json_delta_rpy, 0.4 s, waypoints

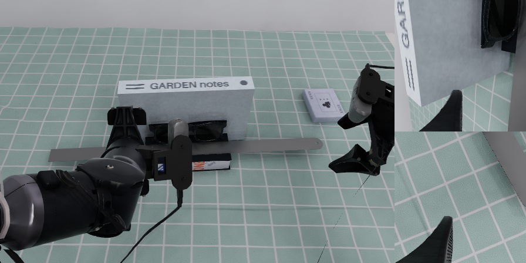R 362 -234 96, 20 46 -87, 92 -40 0, 99. L 333 129 121, 77 5 -64, -64 -3 -77, 81. Camera 12 34 552, 63 -2 -78, 0 -100 2

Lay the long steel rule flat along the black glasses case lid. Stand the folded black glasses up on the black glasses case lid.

{"right": {"position": {"x": 0.0, "y": -0.3, "z": -0.1}, "grip": 1.00}, "left": {"position": {"x": -20.0, "y": 67.4, "z": 14.8}, "rotation": {"roll": 0.1, "pitch": -0.7, "yaw": -3.0}, "grip": 1.00}}
